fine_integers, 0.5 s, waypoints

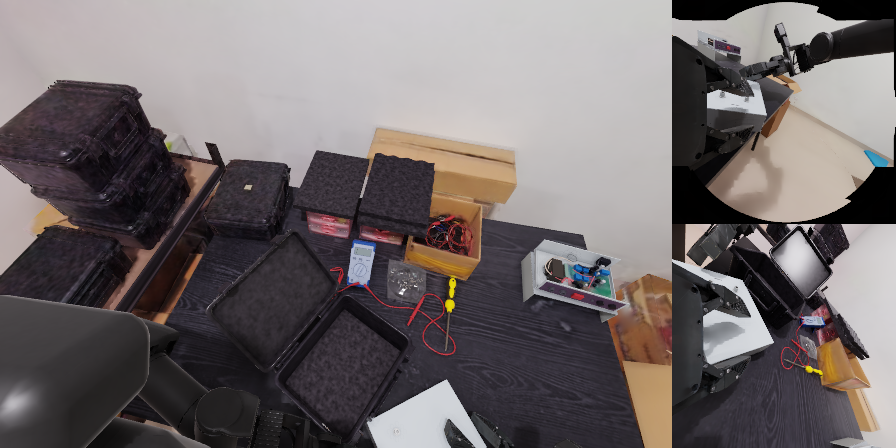R 199 -492 72, 62 58 -53, 37 -81 -46, 76. L 68 -334 78, -4 -90 -44, -46 41 -79, 59. Camera 89 -242 861, 58 13 -81, 21 -98 0
19891,-49218,7199,-23187,-2145,-10142,7605,6836,-33424,7778,5480,-23906,14687,5913

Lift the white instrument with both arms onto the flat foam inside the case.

20724,-47222,6963,-23156,-2174,-10135,7734,9036,-33312,7774,5903,-24711,16134,5832
